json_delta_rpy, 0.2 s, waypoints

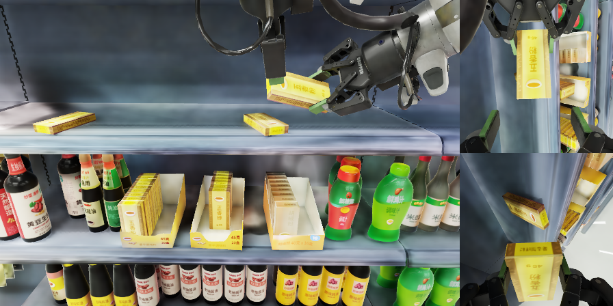R 474 -134 423, 54 64 -55, -72 0 -70, 57. L 403 -43 493, 69 -21 -69, -71 1 -71, 86. Camera -74 27 520, 93 1 -37, 1 -100 0

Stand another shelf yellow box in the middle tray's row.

{"right": {"position": {"x": 0.6, "y": -0.4, "z": 0.3}, "rotation": {"roll": -0.3, "pitch": -0.3, "yaw": 0.0}, "grip": 0.50}, "left": {"position": {"x": 2.7, "y": -1.0, "z": -2.3}}}
